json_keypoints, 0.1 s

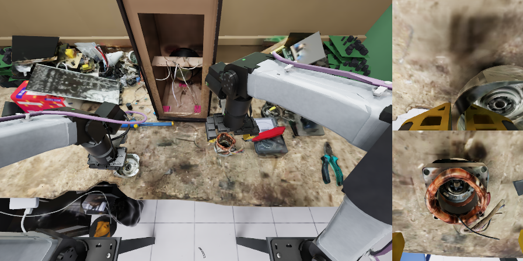R 307 -111 107, -4 -3 -100, 8 -100 2, 92. L 239 258 39, -2 11 -99, 0 -99 -11, 7. Camera 52 -8 556, 53 0 -85, 0 -100 0
{"right": {"points": [311.3, -108.0, 227.2, 302.3, -55.3, 106.0, 311.6, -167.1, 108.6]}, "left": {"points": [240.4, 244.2, 158.0, 238.5, 244.2, 37.3, 238.5, 270.8, 40.3]}}

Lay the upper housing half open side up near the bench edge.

{"right": {"points": [315.4, -106.3, 198.1, 308.4, -54.3, 77.6, 319.8, -160.9, 78.6]}, "left": {"points": [239.8, 244.5, 150.0, 238.2, 247.7, 29.6, 238.2, 267.5, 31.8]}}
